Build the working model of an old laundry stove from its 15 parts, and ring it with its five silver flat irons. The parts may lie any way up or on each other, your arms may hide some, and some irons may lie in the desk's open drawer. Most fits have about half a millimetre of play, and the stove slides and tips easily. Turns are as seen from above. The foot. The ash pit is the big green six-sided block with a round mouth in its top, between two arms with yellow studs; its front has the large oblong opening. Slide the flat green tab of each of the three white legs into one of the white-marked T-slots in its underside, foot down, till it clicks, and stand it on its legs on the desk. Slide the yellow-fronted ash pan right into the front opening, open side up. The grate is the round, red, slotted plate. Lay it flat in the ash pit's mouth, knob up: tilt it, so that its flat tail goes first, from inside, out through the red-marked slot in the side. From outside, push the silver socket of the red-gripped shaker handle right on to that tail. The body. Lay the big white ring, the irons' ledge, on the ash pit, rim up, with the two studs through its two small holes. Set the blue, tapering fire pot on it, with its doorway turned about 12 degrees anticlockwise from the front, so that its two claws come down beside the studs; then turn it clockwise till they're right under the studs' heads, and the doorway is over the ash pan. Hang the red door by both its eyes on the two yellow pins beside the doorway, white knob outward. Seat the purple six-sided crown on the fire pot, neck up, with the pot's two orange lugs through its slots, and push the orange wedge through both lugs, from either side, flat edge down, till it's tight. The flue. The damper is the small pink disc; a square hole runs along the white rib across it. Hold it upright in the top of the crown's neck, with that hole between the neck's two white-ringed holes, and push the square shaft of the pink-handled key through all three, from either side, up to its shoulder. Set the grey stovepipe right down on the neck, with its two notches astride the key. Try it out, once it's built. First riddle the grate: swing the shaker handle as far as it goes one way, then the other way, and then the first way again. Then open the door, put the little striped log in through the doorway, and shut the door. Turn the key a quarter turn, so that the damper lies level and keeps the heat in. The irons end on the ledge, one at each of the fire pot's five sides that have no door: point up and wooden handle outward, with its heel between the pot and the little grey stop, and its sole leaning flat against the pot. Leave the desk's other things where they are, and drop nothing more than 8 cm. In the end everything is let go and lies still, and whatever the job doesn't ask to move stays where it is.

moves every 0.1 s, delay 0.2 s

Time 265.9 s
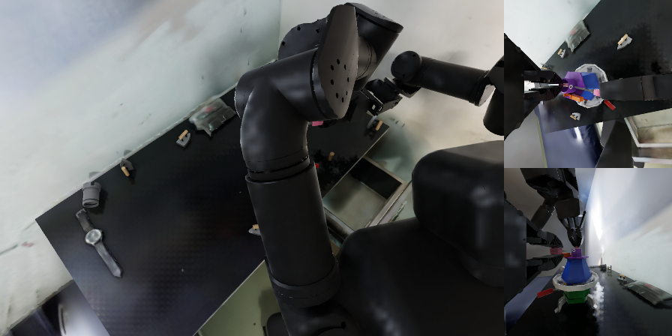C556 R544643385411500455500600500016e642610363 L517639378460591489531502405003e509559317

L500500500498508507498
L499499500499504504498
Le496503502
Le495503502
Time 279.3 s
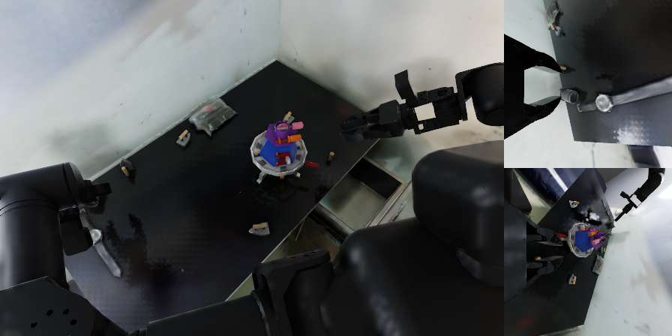C556 R563649381420558519523499597026e688599338 L390673344484584553405502468056e447600253

R499501498 L490508498500502501500
R499501498 L492507502
R499501498 L492508501501502500500
R499501498 L494506502
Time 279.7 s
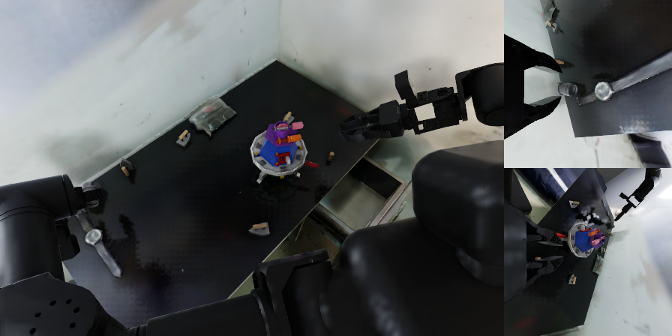C556 R563650381420558519523499597026e688599338 L384676343486583554404501473056e446601255

R499501498 L495505502501501501500
L496505502
L495505500500502500500
L497505501
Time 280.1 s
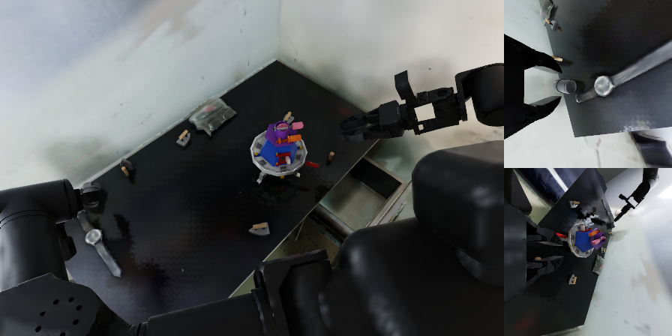C556 R563650381421558519523499597026e688599338 L381678343486582555403500475056e446605256

L497504501
L500503502
L501501501e500497500
Le500495499
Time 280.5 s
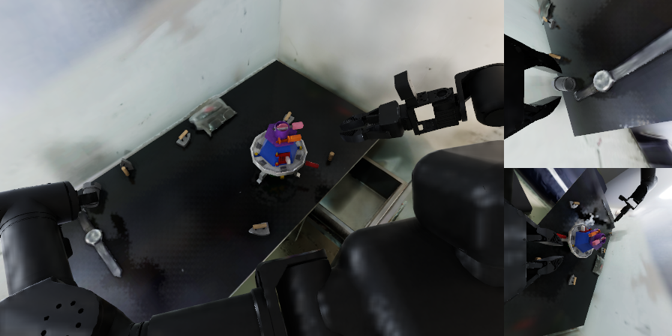C556 R563650381420558519522499597026e688599338 L380679343487582555403500476056e445609257

L498501499
hold
hold
hold
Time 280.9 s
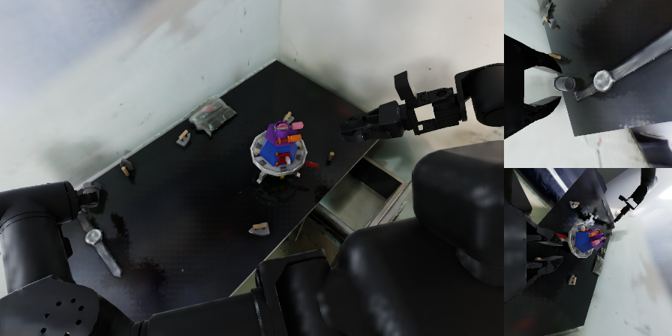C556 R563650381420558519522499597026e688599338 L379679343487582555403500476056e445609257

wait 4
L500506504500501501500
L499511509
L501513511
L503505519504500498500
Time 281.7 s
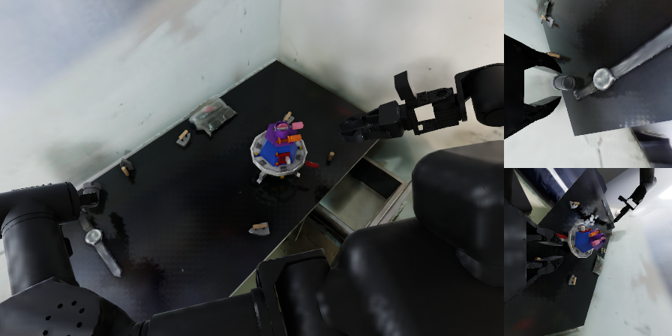C556 R563650381420558519522499597026e688599338 L378682343486583554403498477056e445612258

L498500509
L500505506
L499506505
L500507505
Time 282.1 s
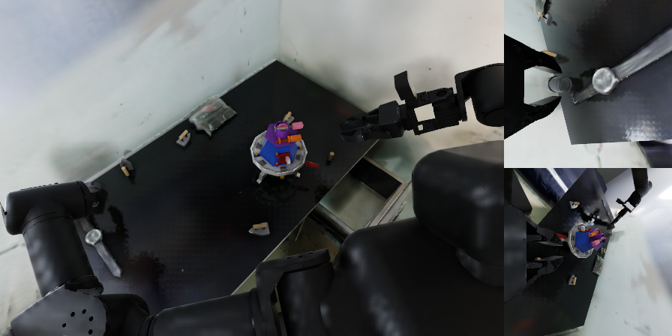C556 R563650381420558519522499597026e688599338 L379685347487582556403500477056e446622261

L500503503
L500503504
L499504504
L500505505
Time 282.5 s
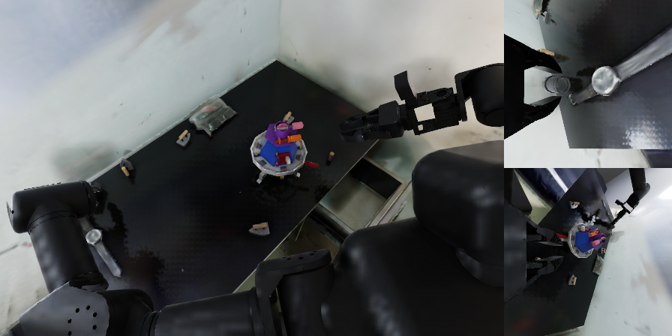C556 R563650381420558519522499597026e688599338 L378687349487582556403500477056e446624263

L499504504
L500503504
L500501503500500500460
L500499502500500500460
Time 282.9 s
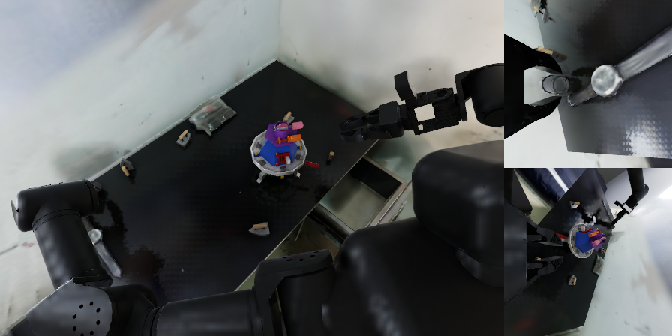C556 R563650381420558519522499597026e688599338 L378689350487582555403500477056e447626265

L500499501500500500460
L500500500500500500460
L500500500500500500460
L500500500500500500460
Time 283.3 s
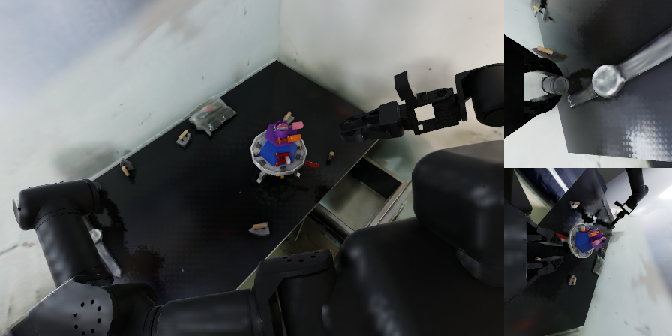C556 R563650381420558519522499597026e688599338 L378689350487582555403500477041e447626266

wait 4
L502484499501499499490
L504468498501497498490
L511453497504492496490
L521449497507488493490
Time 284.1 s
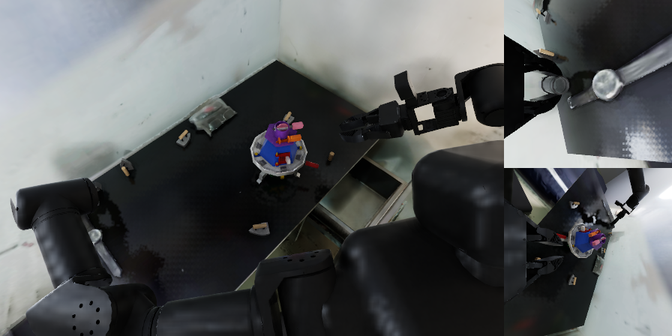C556 R563650381420558519522499597026e688599338 L379686350488583555403502475041e446625265

L523450491506487492490
L526454490505487490490
L529452493507487489490
L527446496509487489490
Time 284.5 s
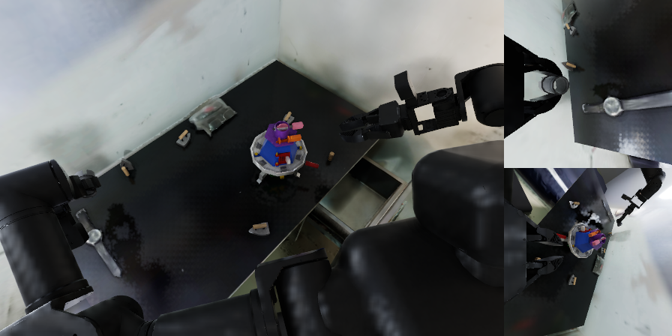C556 R563650381420558519522499597026e688599338 L388667347487580559410515459041e446618258

L527443497510487488490e500492492
L526445490508485487490
L531441486507484484490
L535433484508482482490e504507478
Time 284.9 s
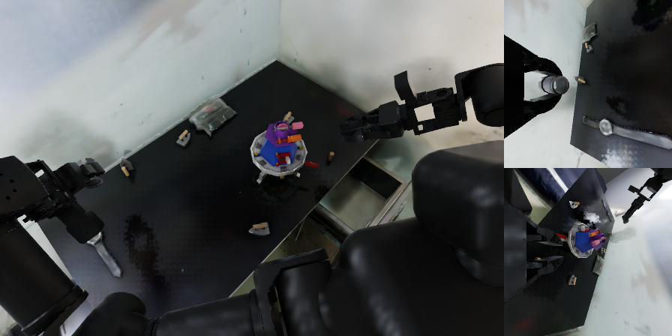C556 R563650381420558519522499597026e688599338 L399650346488576564421531448041e446621257

L538428480508481479490e505511476
L543427475506481476490e506513476
L546430473504483474490e506511478
L546437476503487476490e504506482
